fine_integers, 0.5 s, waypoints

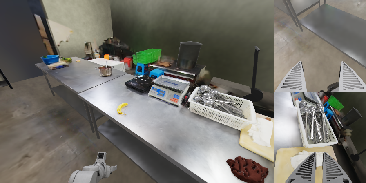R 483 -776 231, 78 -6 -63, 40 -72 56, 21. L 447 231 -197, 52 1 -85, 0 -100 -1, 119. Base. Head 0 30. Camera 45 24 646, 86 -1 -50, -1 -100 0
48292,-77624,23096,23722,9128,11004,2146,44651,23101,-19691,-30129,64,-8425,11882,0,0,0,-2,5241

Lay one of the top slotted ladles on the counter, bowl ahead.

48218,-77704,23035,23710,9122,10977,2165,44656,23100,-19659,-30126,64,-8434,11882,2386,-455,406,0,5241
